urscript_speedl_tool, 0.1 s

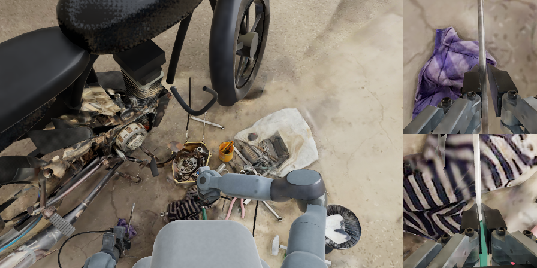R 31 1395 409, -6 100 1, 99 6 15, 5. L -291 1398 280, 8 84 53, 99 -3 -11, 9. Camera 1475, 2 88 48, 100 -2 0

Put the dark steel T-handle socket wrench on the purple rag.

speedl(in_tool([0.028, -0.041, 0.045, -0.01, 0.01, 0.03]), a=5) # right
rq_move(255) # right
speedl(in_tool([-0.018, -0.021, -0.004, 0.02, -0.04, -0.15]), a=5) # left
rq_move(255) # left
